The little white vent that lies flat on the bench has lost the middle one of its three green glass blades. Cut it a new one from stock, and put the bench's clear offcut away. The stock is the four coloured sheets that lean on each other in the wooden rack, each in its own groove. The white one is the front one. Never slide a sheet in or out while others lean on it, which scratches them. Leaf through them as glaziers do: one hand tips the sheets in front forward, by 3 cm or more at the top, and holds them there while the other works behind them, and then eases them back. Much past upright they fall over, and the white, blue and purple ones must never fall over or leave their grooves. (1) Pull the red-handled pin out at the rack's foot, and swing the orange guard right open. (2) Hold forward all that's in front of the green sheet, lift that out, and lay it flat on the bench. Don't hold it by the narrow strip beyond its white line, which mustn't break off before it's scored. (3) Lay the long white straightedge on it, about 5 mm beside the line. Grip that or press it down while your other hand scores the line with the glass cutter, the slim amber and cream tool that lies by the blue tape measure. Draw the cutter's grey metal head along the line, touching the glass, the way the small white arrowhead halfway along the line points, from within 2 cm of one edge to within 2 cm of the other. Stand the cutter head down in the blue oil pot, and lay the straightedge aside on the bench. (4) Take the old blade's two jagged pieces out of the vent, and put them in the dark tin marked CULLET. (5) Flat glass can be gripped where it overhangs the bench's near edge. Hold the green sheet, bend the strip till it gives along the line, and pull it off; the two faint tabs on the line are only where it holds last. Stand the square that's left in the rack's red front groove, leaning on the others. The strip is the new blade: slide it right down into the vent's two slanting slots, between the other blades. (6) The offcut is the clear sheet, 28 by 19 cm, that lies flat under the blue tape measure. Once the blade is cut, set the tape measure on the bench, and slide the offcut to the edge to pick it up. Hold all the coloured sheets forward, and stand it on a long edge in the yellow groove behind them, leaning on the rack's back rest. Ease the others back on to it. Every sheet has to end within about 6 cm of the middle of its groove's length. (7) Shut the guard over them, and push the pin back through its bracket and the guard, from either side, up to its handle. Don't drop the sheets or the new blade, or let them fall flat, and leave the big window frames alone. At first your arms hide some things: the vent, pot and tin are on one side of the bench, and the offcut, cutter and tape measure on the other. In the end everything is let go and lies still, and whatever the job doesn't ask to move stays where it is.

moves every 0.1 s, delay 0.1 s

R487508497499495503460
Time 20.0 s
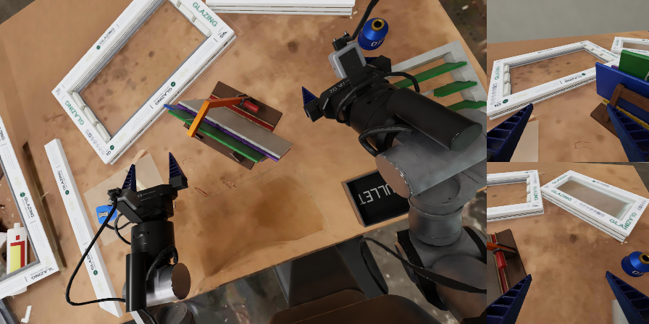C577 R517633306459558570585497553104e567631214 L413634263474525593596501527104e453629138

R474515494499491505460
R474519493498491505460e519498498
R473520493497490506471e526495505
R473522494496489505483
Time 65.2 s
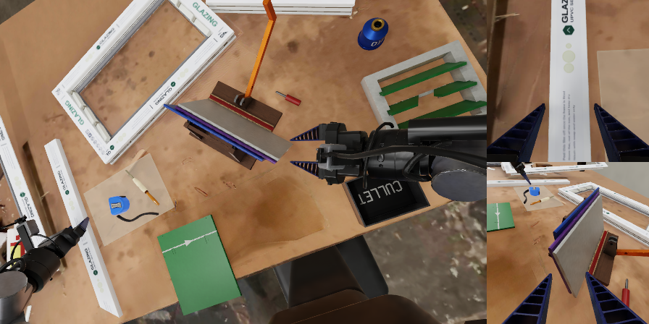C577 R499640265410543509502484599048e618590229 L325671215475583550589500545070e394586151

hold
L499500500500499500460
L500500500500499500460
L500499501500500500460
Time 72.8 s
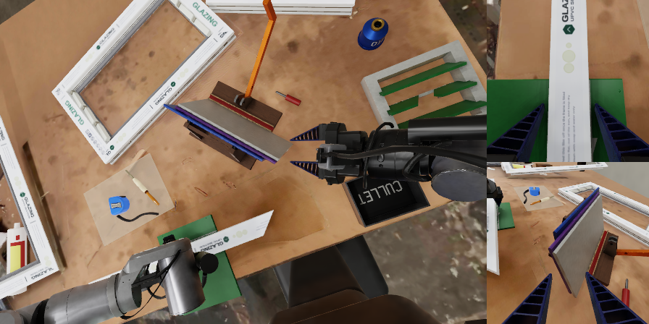C577 R499640265410543509502484599048e618590229 L412669191448583478461500592072e395576183

hold
L502501500
L502501500
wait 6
L500487500
L500472501
L492471513502505499463
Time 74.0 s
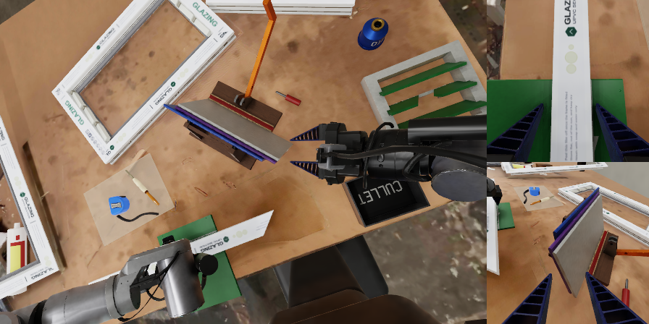C577 R499640265410543509502484599048e618590229 L412666190448582477460500592074e395575183

L485478523503510498463
L481485528503512499476e496473493
L480491530503514500494e497477493
L482495522502510500500
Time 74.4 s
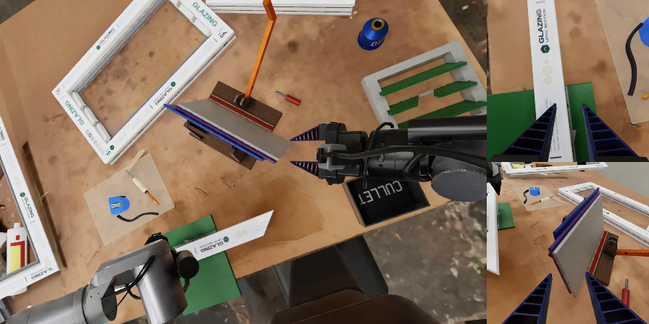C577 R499640265410543509502484599048e618590229 L406658199447584488475498597038e393565179

L482495521502511500500
L479494527503516501500
L479495527503517503500
L481496524502517503500
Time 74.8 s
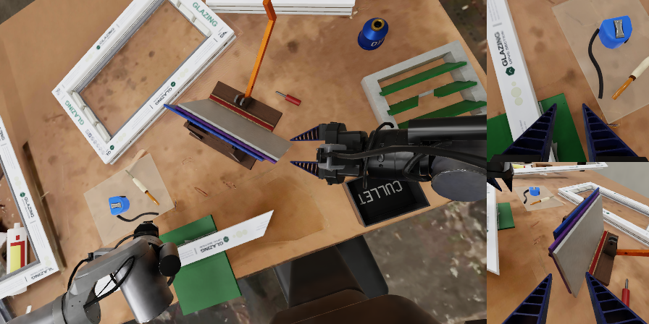C577 R499640265410543509502484599048e618590229 L399656210445584502496495600037e392560175

L484498522501517503500
L485498521501516504500
L488500520501516505500
L489501520501517505500e498507491
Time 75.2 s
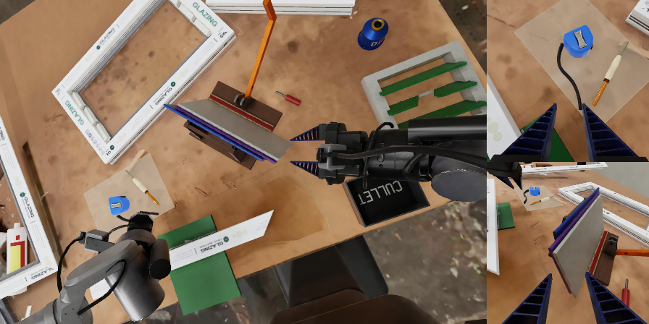C577 R499640265410543509502484599048e618590229 L392655219444581518522494597037e391558172

L492504518501517506500e498510491
L494505517501515506500
L498508517500515505500
L499508516500513505500
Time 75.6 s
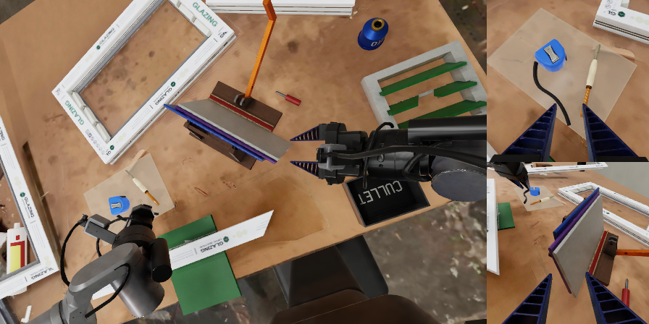C577 R499640265410543509502484599048e618590229 L389657228443575533546495589037e390561170

L500507510500510504500
L501505508500508503500e499510496
L500505507500506503500e499511496
L501504507501504502500
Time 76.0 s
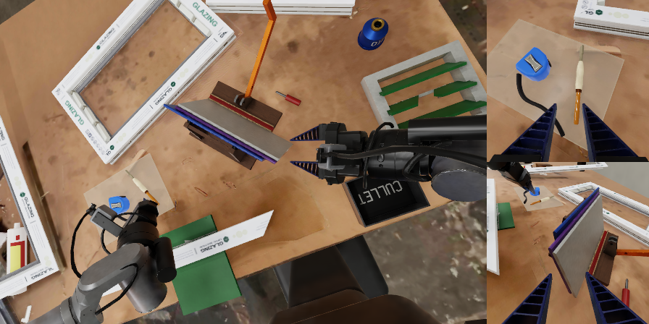C577 R499640265410543509502484599048e618590229 L390659232444572541558498581037e390564170

L500504506501504502500
L501504506500505502500
L501505505500505502500
L501503505500504502500
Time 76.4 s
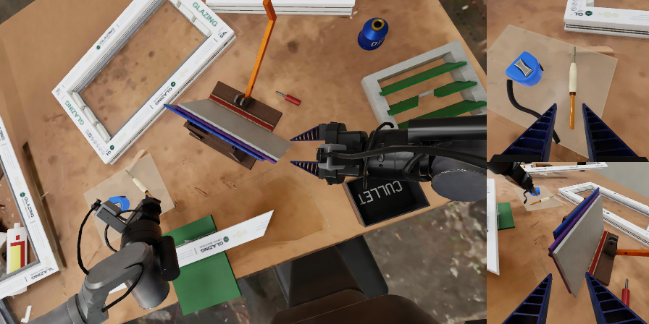C577 R499640265410543509502484599048e618590229 L390661235445570546564499577037e391567170

L500502501
hold
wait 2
R502503486497497498500
R504506471495494496500
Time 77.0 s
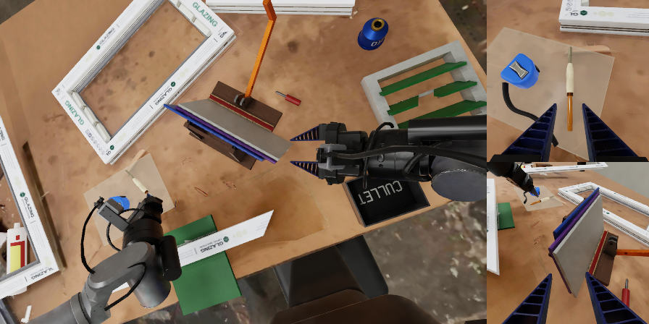C577 R499640264410543508501484599048e618590229 L390661236445569547566500576037e391567171

R504507466495494496500
R499508466496493496500
R493509465495492495500
R491507468496493496500
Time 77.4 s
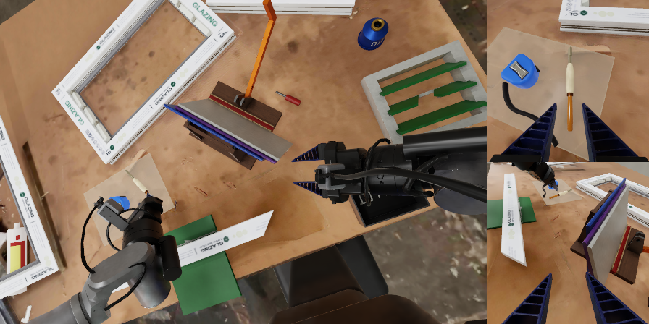C577 R499643251413549497491491599048e618589229 L390661236445569547566500576037e391567171

R485507471497492496531
R480509471497491495531
R479506475498492496518 Le499503496
R478507476499493496500 L498507502e500508497
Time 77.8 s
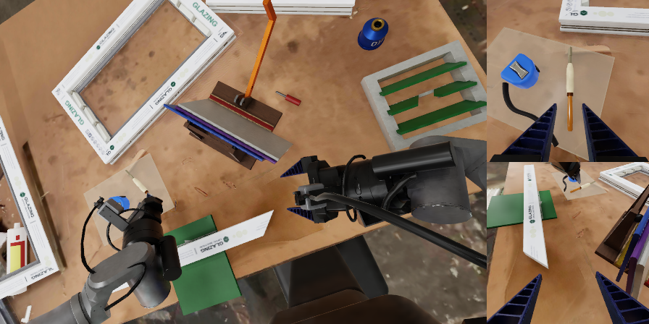C577 R494647239418555485480497598077e612596233 L390661236446569547566500575037e391568171

R474508477500493495500 L496515502
R474507478500493496500 L498517502
R475508480501494496500 L498516502
R474511480501495495500 L498516501
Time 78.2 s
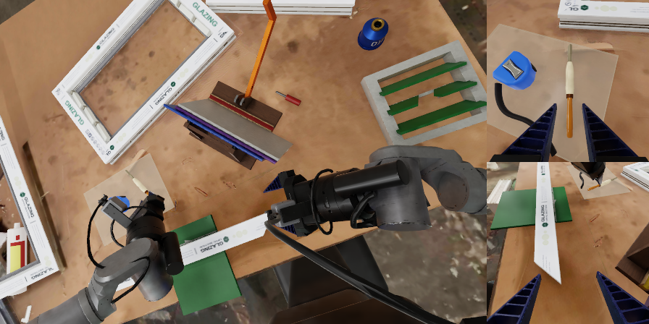C577 R484650230423560478471498596078e601607237 L389666237445569547566500575037e391571171

R474509480500495495500 L498515500
R475510480501496495500 L499509500
R476511480502497496500e463521497 L500504500
R478510480501497497500e467518495 L501501500
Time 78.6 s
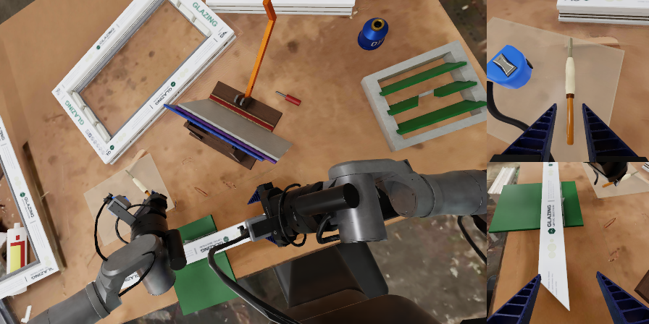C577 R473655223429566475465498594078e586615239 L388671238445569547566501575037e392574172

R487506488500498497500 L502501499
R490505490 L502501499500500499463
R490506490500499498500 L501501499500500499463
R491506488 L501501499500500499477
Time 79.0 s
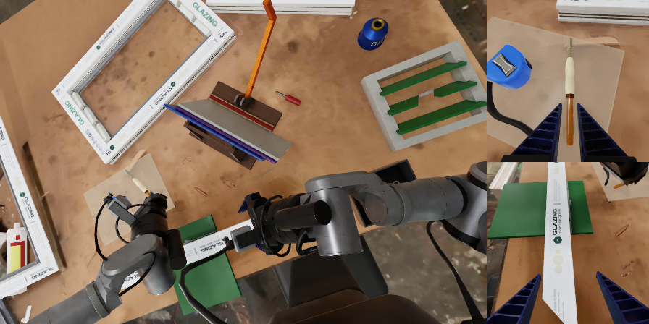C577 R467657217432568474463499593078e577620238 L388671238445569547566500575017e392574172

R492505492501499498500 L501500499500500500489
R494505492 L501501499500500500489
R495503494 L501501499500500500489
R496503495
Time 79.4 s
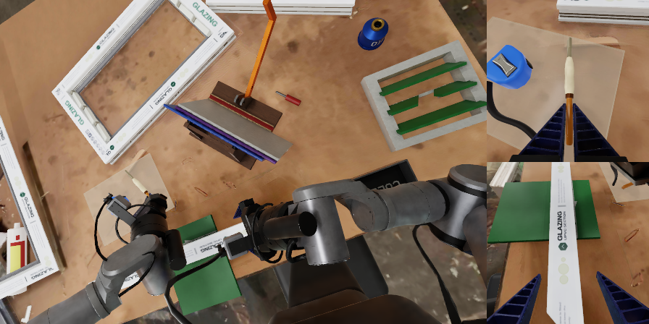C577 R464659214433570473462499592078e572622237 L388671238445569547566500575012e392574172

R496503495500500499500
R497503495
R497503496500499498500
R497503497
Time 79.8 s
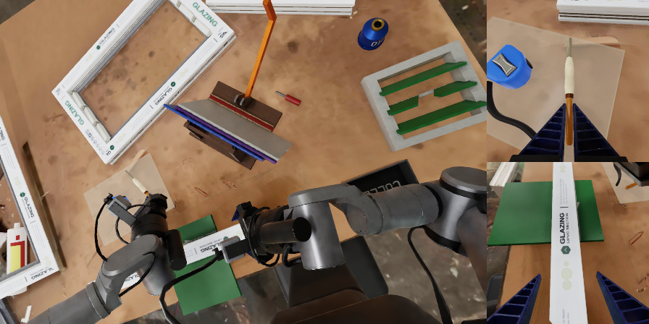C577 R463660212434570473462499592078e570622236 L388671238445569547566500575012e392574172

R498501498
hold
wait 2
R497508498
R494513497
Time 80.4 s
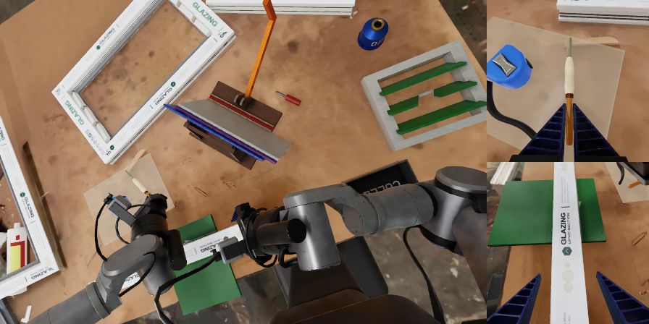C577 R462661211435571473461500592078e568623236 L388671238445569547566500575012e392574172

R495515496
R497510497
R497508497
R496507498
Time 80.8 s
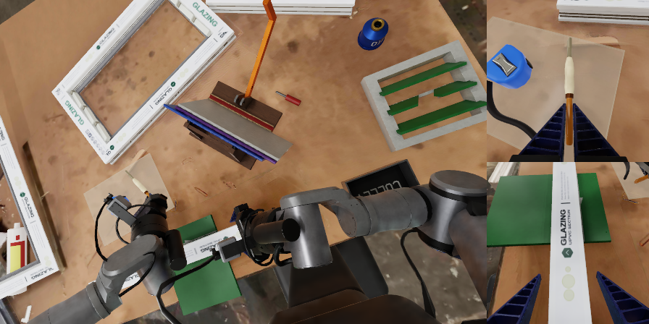C577 R460665210435571473461500592078e567624235 L388671238445569547566500575012e392574172

R497507498
R497506498
R497506498
R498506498
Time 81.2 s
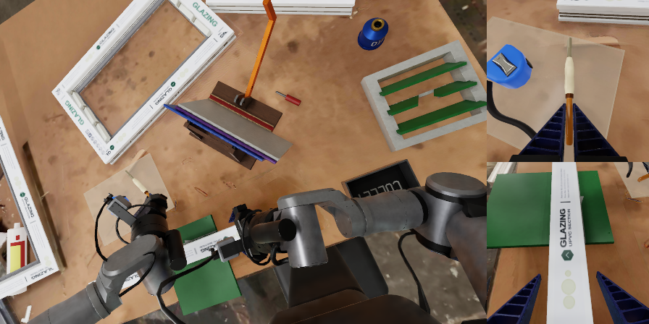C577 R459668210435571473461500592078e566624234 L388671238445569547566500575012e392574172

R498506499
R499503499
hold
R500500499500500500460
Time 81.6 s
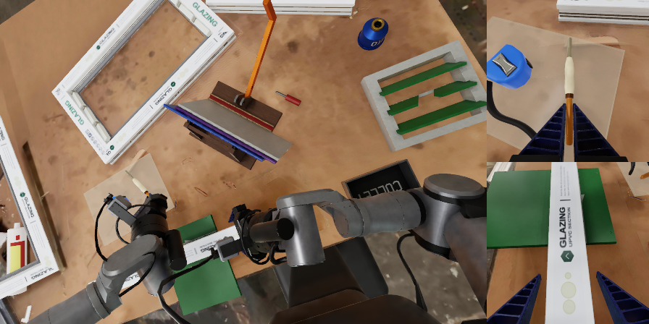C577 R458669209435571473461500592078e566625233 L388671238445569547566500575012e392574172

R500501499500500500460
R500500499500500500460
R500500499500500500460
R500501499500500500460
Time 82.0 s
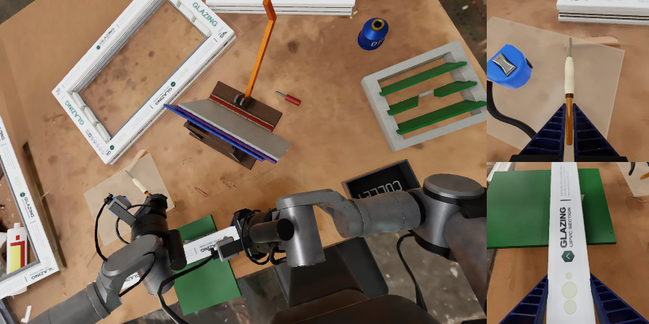C577 R458669209435571473461499592053e566625233 L388671238445569547566500575012e392574172

R500501499500501500460
hold
hold
hold
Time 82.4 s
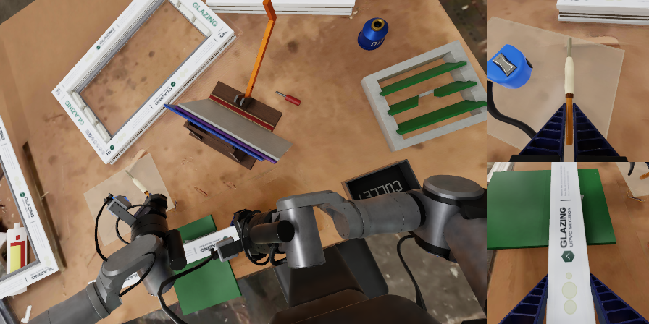C577 R458669209435571474462499592053e566625233 L388671238445569547566500575012e392574172

hold
L501485498501499498490
L502471495501499497490
L499467488505496495490
L500473480508494491490
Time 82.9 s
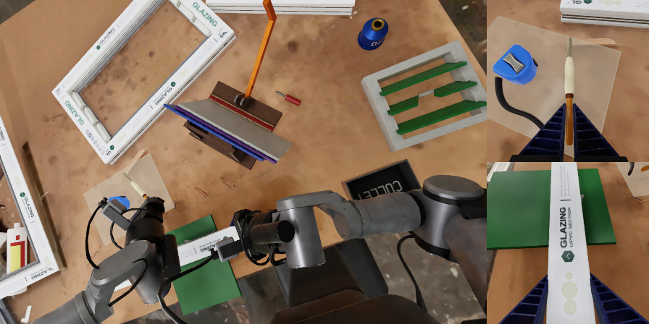C577 R458669209435571474462499592053e566625233 L390665235448571547564496577012e391569168

L500479473507493488490
L499479472507492486490
L499480474507491486490
L498481475506492486490
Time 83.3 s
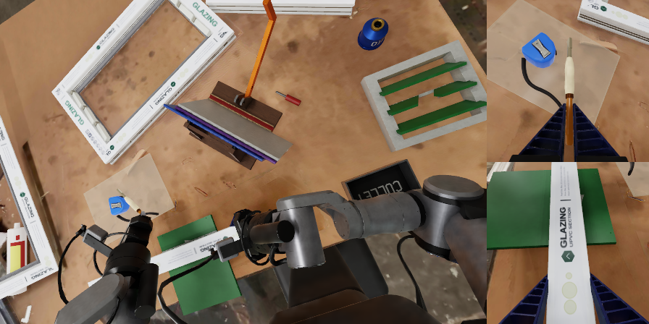C577 R458669209435571474462499592053e566625233 L391657224457576549552476582012e391556152

L498482478506493485490
L495483479505492485490
L495485480504492485490
L495486481503492486490
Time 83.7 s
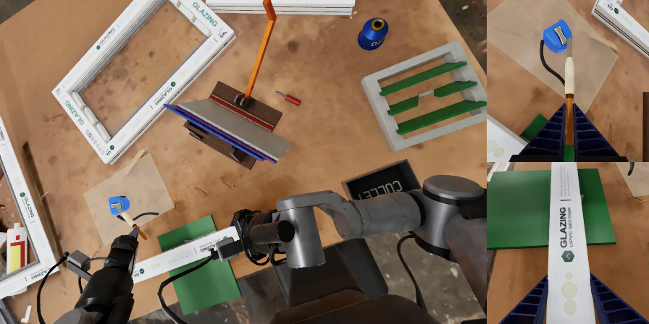C577 R458669209435571474462499592053e566625233 L393651215471581552535459584012e397542139

L493487482502492486490
L492487484502492485490
L490487486502492485490
L490489486502492486490
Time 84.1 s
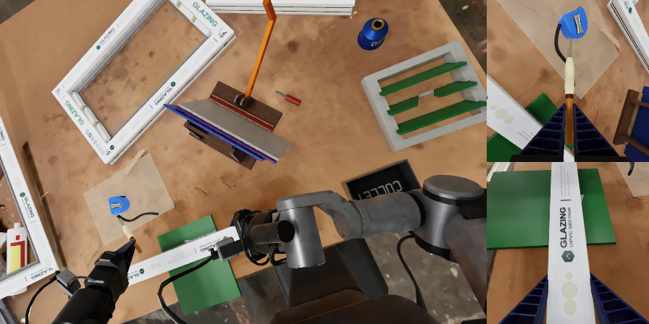C577 R458669209435571474462499592053e566625233 L394646207487584552514449585012e403532133

L491490487501492486490
L492491487500492485490
L492492487499493485490
L491493487499493485490
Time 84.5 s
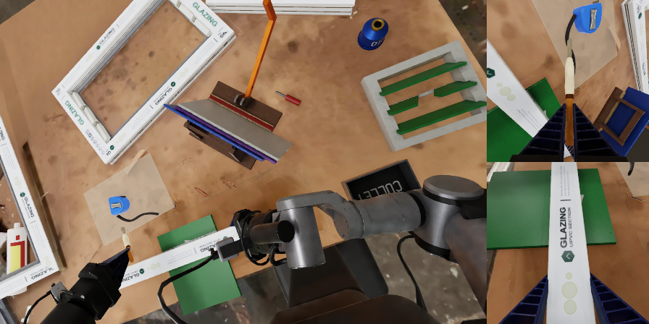C577 R458669209435571474462499592053e566625233 L394642203502584554490447584012e405525138

L491494489499493485490e497500509
L492494490499493486490
L493494493499494486490
L493495493499494485490
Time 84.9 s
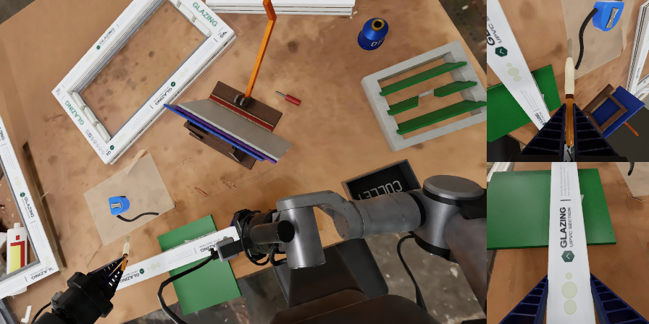C577 R458669209435571474462499592053e566625233 L393639199517582554468453582012e404525143

L493496493499493485490
L493496493498493485490
L494496494498493485490
L493497495499493486490
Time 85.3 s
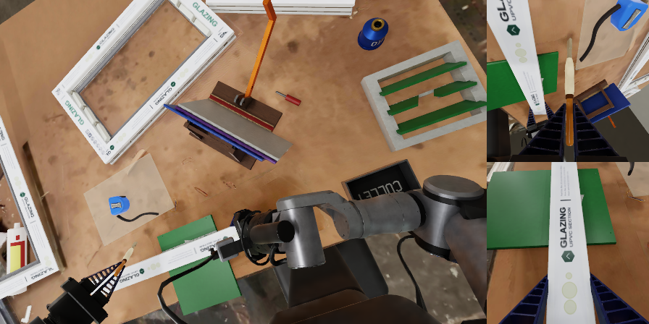C577 R458669209435571474462499592053e566625233 L393637196532577556449465578012e400530144

L494498495498493486490
L494498496498493485490
L495497497498493485490
L495498496498492486490
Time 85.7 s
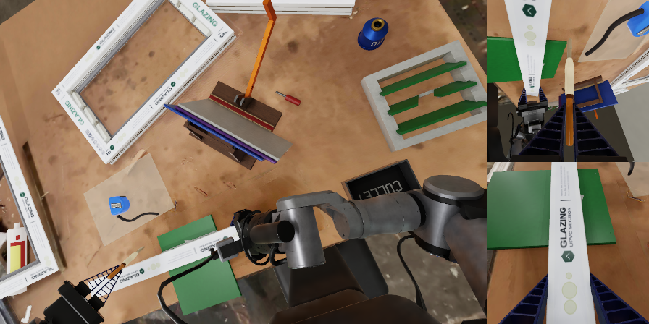C577 R458669209435571474462499592053e566625233 L393636194544568558433481572012e397538142

L496499496498492486490
L496500496498492485490
L496500497498492485490
L497501497497492486490
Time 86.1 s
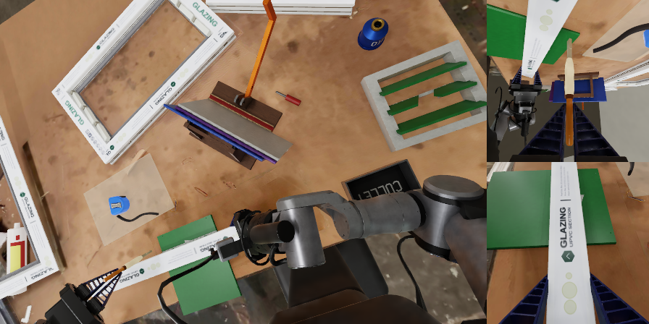C577 R458669209435571474462499592053e566625233 L393636193552558563423501563012e395547139

L498501497497493486490
L498501496497493485490
L497501498499496492490
L496501500
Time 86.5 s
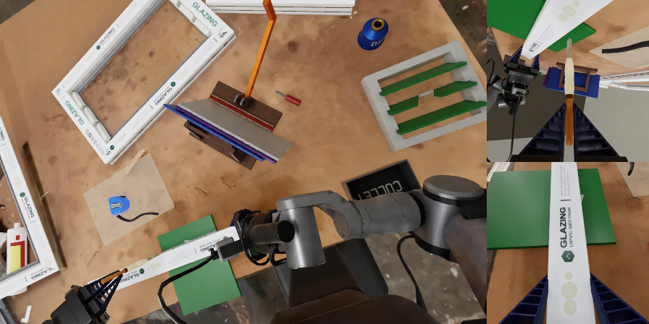C577 R458669209435571474462499592053e566625233 L394636191557548566419521555012e394555137

L496500501
L497500501
L497499501
L497499501
L497499501
L497500501
L497500501
hold
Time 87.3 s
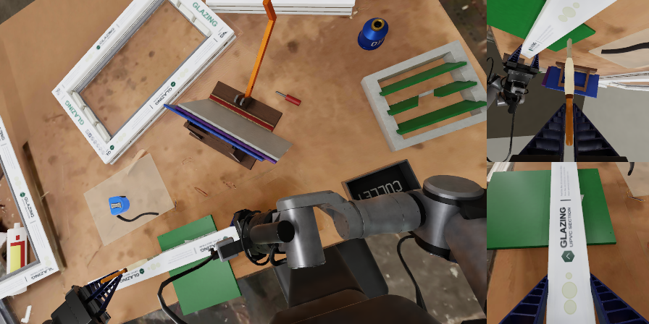C577 R458669209435571474462499592053e566625233 L393636191557547567419522554012e394557137

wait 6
L500506501
L500511502500500501490
L500510502
L500508501
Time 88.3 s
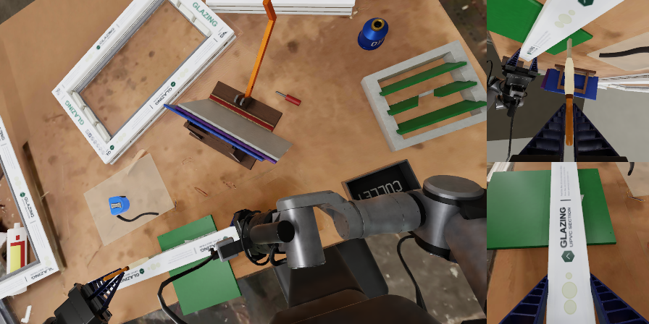C577 R458669209435571474462499592053e566625233 L392639192557548567419521554012e393558137

L501508500
L501506500
L501506500
L501507500
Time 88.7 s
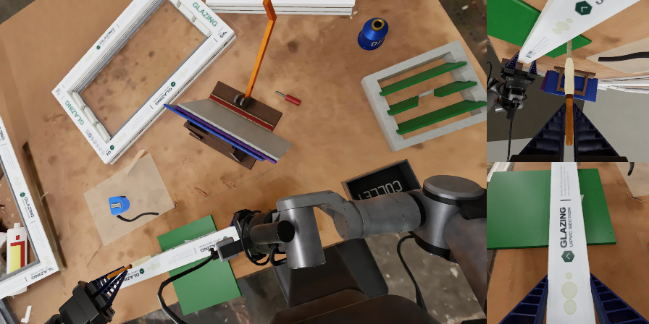C577 R458669209435571474462499592053e566625233 L393642192557548567419520554012e393561137

L502508500
L501505500
L501502499
hold
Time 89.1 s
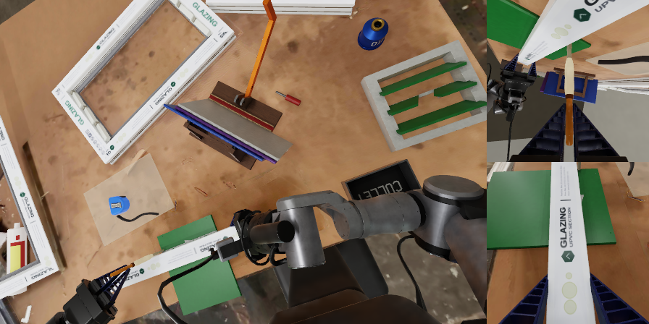C577 R458669209435571474462499592053e566625233 L393643192557548567419520555012e393563137

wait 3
L505502500
L509502500
L514502502
L518502504
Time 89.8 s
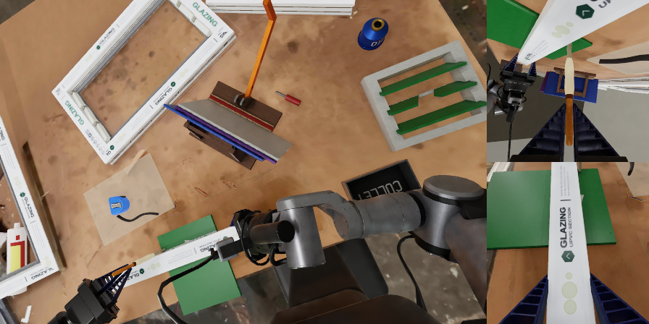C577 R458669209435571474462499592053e566625233 L395643193556548567418519554012e393561137

L520502505
L521502504
L521503503
L520503503
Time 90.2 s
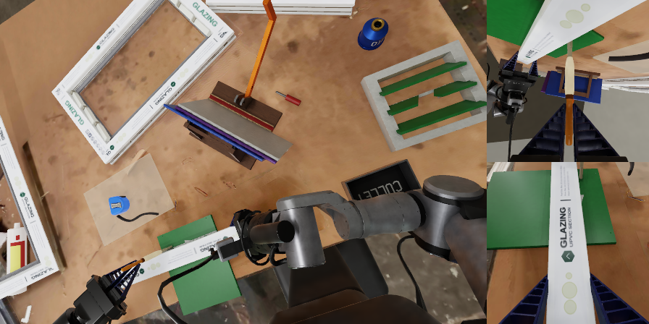C577 R458669209435571474462499592053e566625233 L401643196556548567418519555012e394557137

L520503503
L521504503
L521505502
L520505501
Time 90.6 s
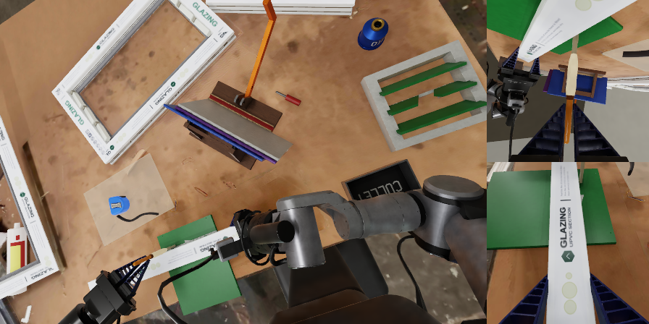C577 R458669209435571474462499592053e566625233 L409643200557547568419519555013e394554137

L519505501
L519505502
L519505502
L519504502
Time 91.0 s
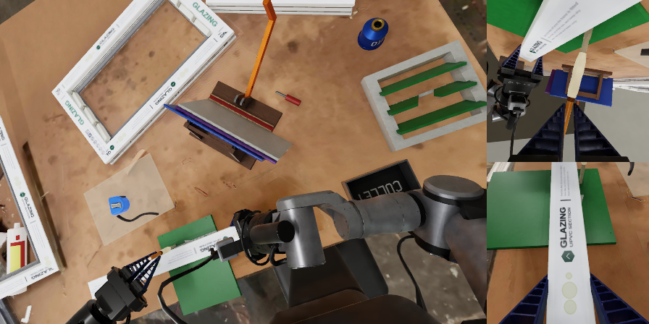C577 R458669209435571474462499592053e566625233 L416643202557547568419519555014e394552138

L519503502
L520502503
L520501504
L521500504
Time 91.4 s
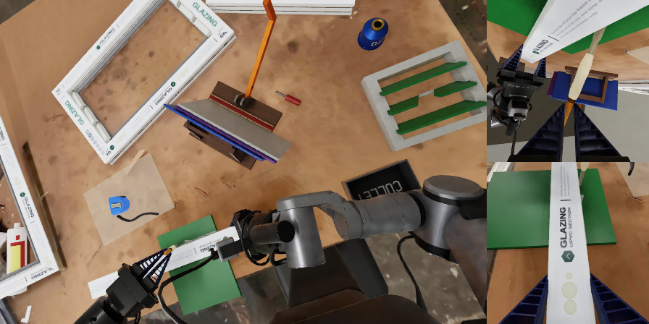C577 R458669209435571474462499592053e566625233 L422644205556549567418519554015e394551138

L513499502
L511499503
L512499504
L513498504
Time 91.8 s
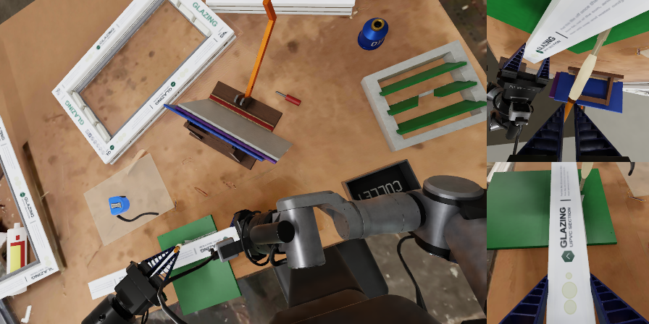C577 R458669209435571474462499592053e566625233 L427645206556549567418520554015e394551138

L509498502
L507498502
L508498503
L509498503
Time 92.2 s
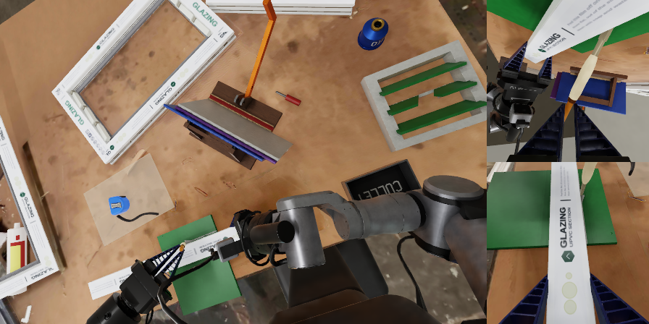C577 R458669209435571474462499592053e566625233 L430645207556549567418520554015e394551138

L509498503
L509498504
L507498503
L504498502
